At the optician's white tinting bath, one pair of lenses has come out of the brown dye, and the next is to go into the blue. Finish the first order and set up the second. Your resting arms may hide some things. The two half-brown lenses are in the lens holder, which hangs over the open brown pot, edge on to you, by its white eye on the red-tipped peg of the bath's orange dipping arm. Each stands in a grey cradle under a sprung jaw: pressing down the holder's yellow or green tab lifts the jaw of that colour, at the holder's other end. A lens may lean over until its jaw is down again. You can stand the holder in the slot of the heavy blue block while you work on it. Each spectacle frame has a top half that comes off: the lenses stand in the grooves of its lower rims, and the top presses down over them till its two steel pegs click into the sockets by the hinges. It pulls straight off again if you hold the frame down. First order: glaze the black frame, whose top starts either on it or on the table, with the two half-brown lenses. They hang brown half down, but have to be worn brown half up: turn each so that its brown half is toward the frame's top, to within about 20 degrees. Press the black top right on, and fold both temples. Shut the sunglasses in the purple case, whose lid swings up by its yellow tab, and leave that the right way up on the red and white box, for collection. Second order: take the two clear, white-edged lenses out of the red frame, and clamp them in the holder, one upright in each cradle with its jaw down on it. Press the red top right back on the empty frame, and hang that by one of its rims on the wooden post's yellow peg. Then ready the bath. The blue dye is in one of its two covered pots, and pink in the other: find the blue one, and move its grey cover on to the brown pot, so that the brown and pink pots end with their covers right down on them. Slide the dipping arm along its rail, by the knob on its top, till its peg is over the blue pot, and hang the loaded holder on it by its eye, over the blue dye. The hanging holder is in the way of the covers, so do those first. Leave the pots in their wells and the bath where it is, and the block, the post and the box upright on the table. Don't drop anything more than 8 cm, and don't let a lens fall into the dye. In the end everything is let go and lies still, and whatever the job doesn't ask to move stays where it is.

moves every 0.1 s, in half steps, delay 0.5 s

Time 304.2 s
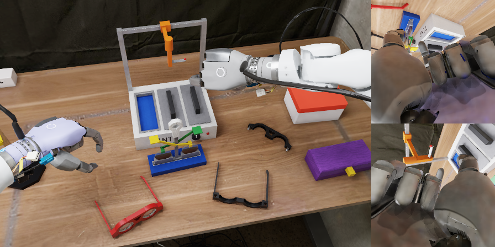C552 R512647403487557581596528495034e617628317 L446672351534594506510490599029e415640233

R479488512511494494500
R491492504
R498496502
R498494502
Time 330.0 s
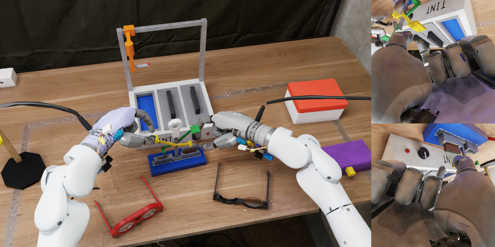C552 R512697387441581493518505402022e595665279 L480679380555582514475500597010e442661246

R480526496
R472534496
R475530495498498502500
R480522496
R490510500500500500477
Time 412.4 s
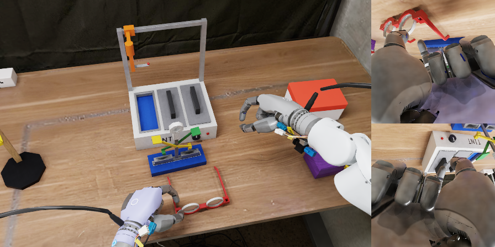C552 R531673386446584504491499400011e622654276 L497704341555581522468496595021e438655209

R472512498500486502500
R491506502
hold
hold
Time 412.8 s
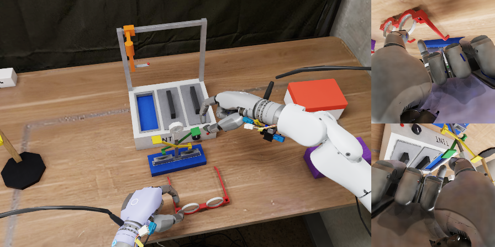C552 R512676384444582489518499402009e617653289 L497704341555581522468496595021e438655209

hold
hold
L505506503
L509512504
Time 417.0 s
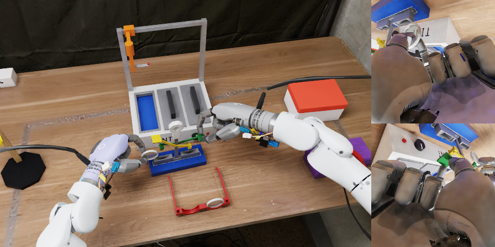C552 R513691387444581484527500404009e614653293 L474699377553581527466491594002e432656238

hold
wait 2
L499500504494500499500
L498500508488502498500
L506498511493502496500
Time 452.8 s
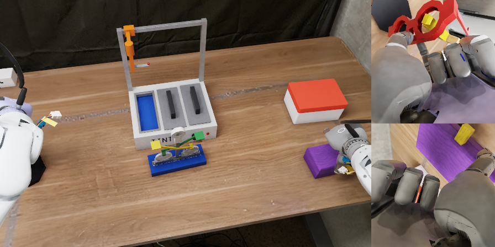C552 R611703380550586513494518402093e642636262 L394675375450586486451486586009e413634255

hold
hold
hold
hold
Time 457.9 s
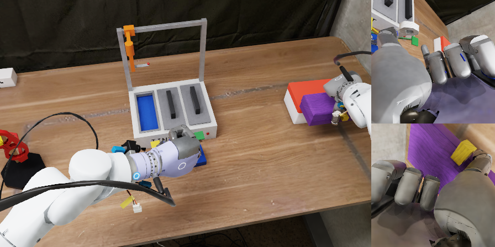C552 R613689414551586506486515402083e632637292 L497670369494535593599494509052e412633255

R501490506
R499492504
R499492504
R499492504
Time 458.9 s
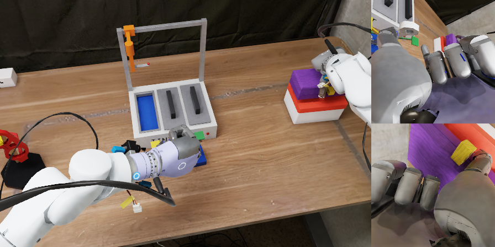C552 R610688433551586505484516403082e619637309 L497670369494535593599494509052e412633255

hold
R500506500
R500512500
R500526498500502498490
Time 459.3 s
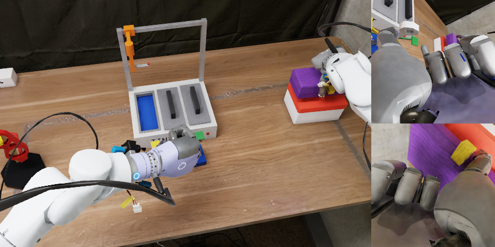C552 R610687434551586506484516403082e619637309 L497670369494535593599494509052e412633255

R499536496
R497538493
R499530494
R501516496500502498514
R499510496500502500508
R497508495498500500505
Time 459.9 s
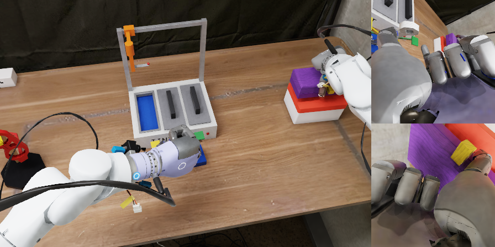C552 R610689435552585507483518403082e619637309 L497670369494535593599494509052e412633255

R497510495
R497512495
R499512494
R499508496
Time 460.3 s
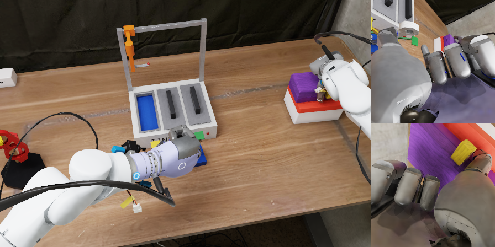C552 R610692434552585507483518403084e618638309 L497670369494535593599494509052e412633255

R501508496
R501508496500500502507
R503508495500500502507
R505506495500500500506
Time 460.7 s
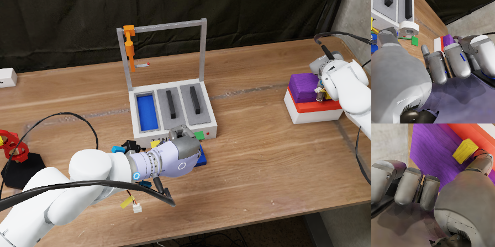C552 R610692434552585507483518403085e618639309 L497670369494535593599494509052e412633255

R507502497
R492482498
R480464496
R465436499
R457418499
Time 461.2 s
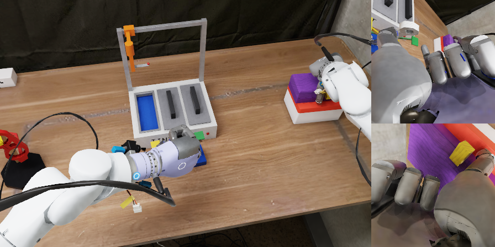C552 R610693434552585507483518403091e618639308 L497670369494535593599494509052e412633255

R466438487500496508500
R477470473499492514500
R482490431492484527500
R468494397488476538500
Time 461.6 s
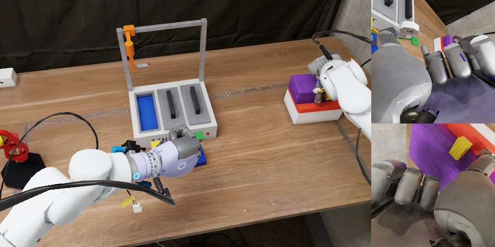C552 R607690432552585506483517403093e618638308 L497670369494535593599494509052e412633255

R474486388490472541500
R473486384487472542500e572478407
R475488383487474542500e560480408
R475488385487474542500
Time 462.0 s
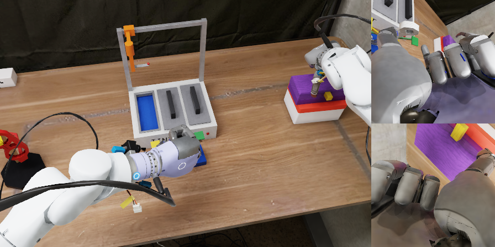C552 R600680427544590507486514402093e622637306 L497670369494535593599494509052e412633255

R475494383487472544500
R477492385487474544500
R476496387485476542500
R474496390485474542500
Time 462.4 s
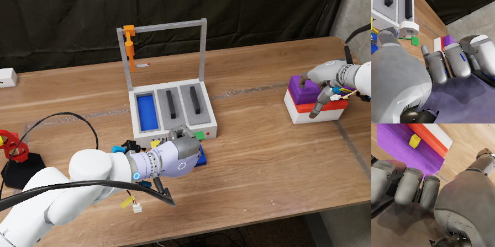C552 R589677402507600503507502400093e636635288 L497670369494535593599494509052e412633255

R484500419490482531500
R494504450494490519500
R497502475496496509500
R502504492
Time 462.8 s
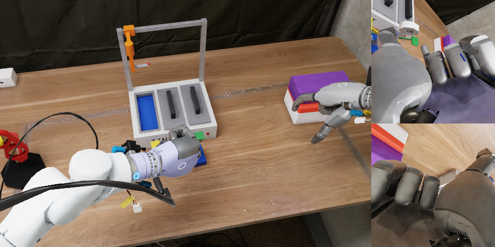C552 R581674378475596491528499404093e641635275 L497670369494535593599494509052e412633255

hold
hold
hold
L500504508
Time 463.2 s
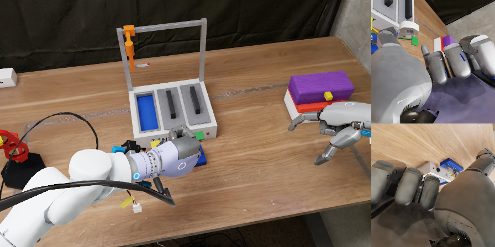C552 R578673367461591484538499407093e641637269 L497670369494535593599494509052e412633255

L499506516
L498508530
L498510540
L499508535
L501506525
L501504513500500500460
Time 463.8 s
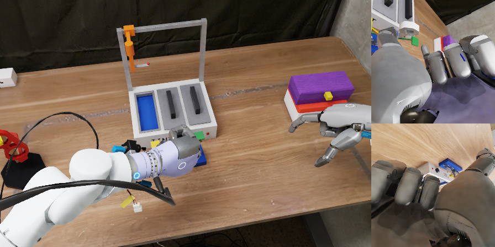C552 R578673366461590483538499407093e641638269 L497670370494536593599494509052e413633256

L499502506500500500460
L500500502500500500471
L498502502500500500471
L498502502500500500471
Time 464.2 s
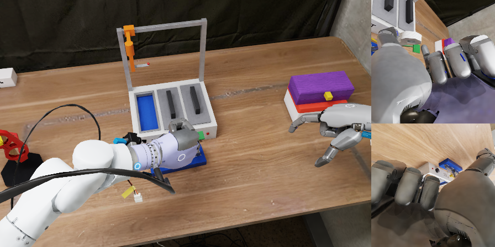C552 R578674366461590483538499407093e641638269 L496672376494536593599494509052e415634259

hold
hold
hold
hold
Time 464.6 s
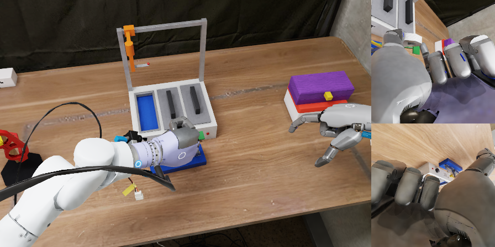C552 R578674366461590483538499407093e641638269 L497672377494536593599494509033e415635260

L501474496
L504448493
L503434495502494498490
L502436502502488498490
L502418500500480498490
L506392501503472496490
L505386513505466495490
L504406521503462495490
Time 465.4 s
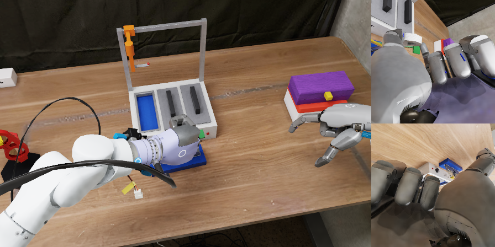C552 R578674366461590483538499407093e641638269 L496666376492537593599494511033e415634262

L499430535502454492490
L498440547502448490490e574526575
L493464564500436490490e597522585
L490480578498428489490
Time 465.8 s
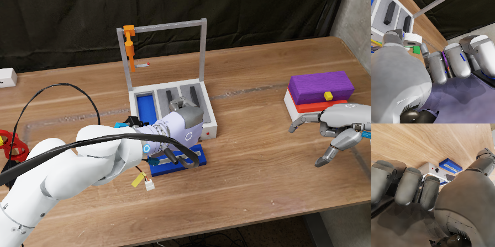C552 R578674366461590483538499407093e641638269 L495651377473538588595494532033e418635267

L494494576496428489490
L497500573496428491490
L501508555496438491490
L506514540497448493490
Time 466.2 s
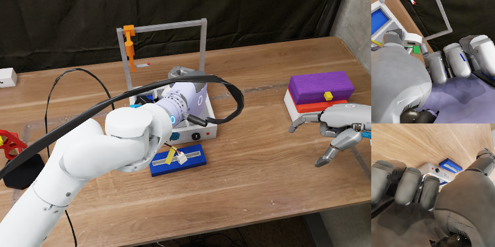C552 R578674366461590483538499407093e641638269 L490641387440539570573490568033e434639280

L503524527497454495490
L506532520497460495490
L501534535499472496490e569480514
L495534552500484498490e556472516
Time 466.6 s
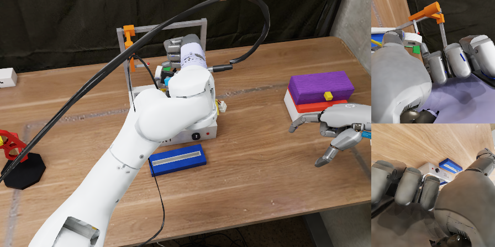C552 R578674366461590483538499407093e641638269 L486642401416545530528489595033e456639294

L487530561499492496490
L482524566
L485510554
L491502535
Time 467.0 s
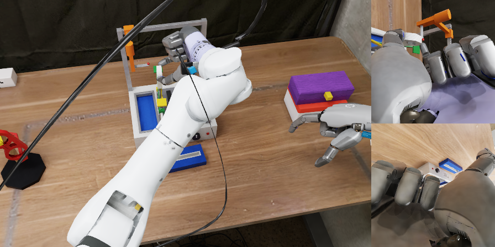C552 R578674366461590483538499407093e641638269 L486647406412547506502490599033e471634300

L496496518
L501494506
L502494502
L502494502
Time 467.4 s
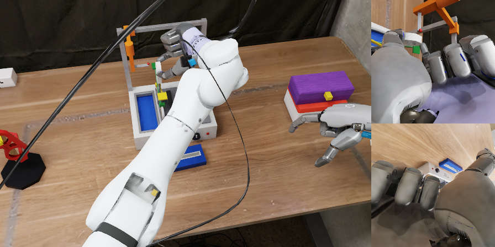C552 R578674366461590483538499407093e641638269 L484654418413548502497491600033e478628304

L502494502
L502494502
L502494502
L502496502
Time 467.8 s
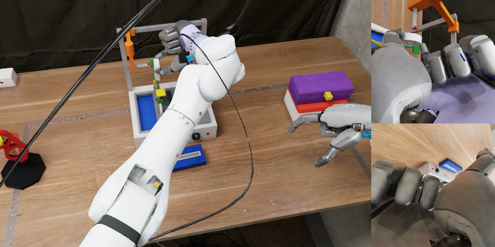C552 R578674366461590483538499407093e641638269 L483654421412548501496491600033e479625306

hold
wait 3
L492496498501498496490
L484494499502498492490
L478498497
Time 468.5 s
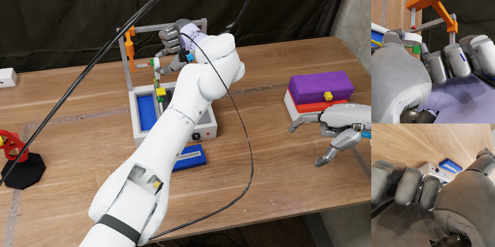C552 R578674366461590483538499407093e641638269 L483654421413549502496490599033e479625306

L476506495
L475508493
L471506492
L477508493
L487508495
L491508496
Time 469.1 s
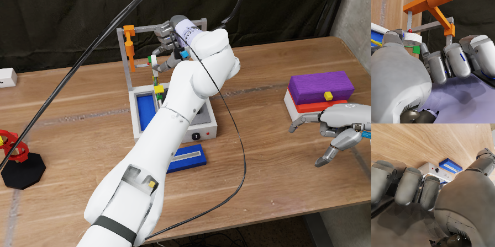C552 R578674366461590483538499407093e641638269 L481652421415552502495489599033e477626305

L491508496
L491508496
L493506496
hold
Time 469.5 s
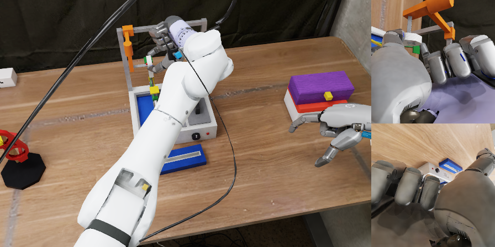C552 R578674366461590483538499407093e641638269 L478652421415552502496489599033e474627305

hold
hold
L488502498
L476502495
L472502496
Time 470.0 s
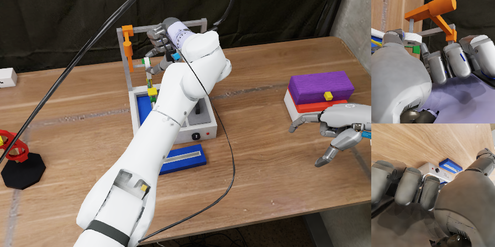C552 R578674366461590483538499407093e641638269 L477653420414552501495490599033e474628304

L480502498
L490504498
L496506499
L500504500
hold
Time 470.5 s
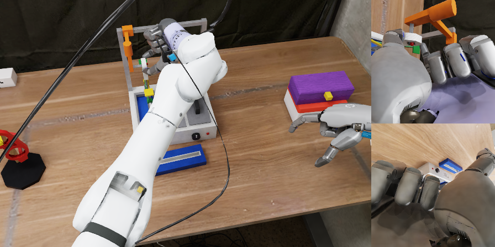C552 R578674366461590483538499407093e641638269 L473653419414551501495490599033e472629304

hold
hold
L502500500500500500528
L500500500498500500528
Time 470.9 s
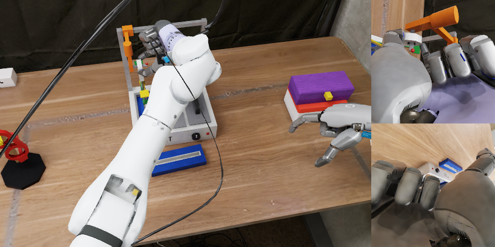C552 R578674366461590483538499407093e641638269 L471654419414551501495490599033e471630303

L500500500498500500521
hold
hold
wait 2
L531482500
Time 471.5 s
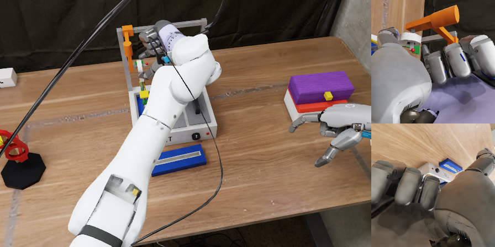C552 R578674366461590483538499407093e641638269 L472654419414552501495490599053e471630303

L560464498502500500500
L555468489506502491500
L529488477506504481500
L516506450507504458500
L517512428510504443500
L521510419512506433500
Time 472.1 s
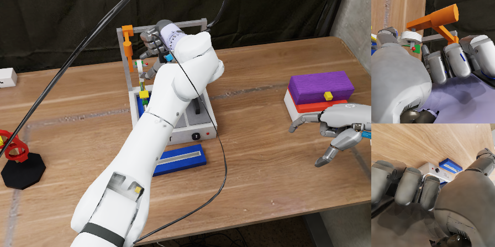C552 R578674366461590483538499407093e641638269 L475652419414552500494491599054e472629304

L520514412512506431500
L517514408511506429500
L516518403511506429500
L502522400508504434500e512574382
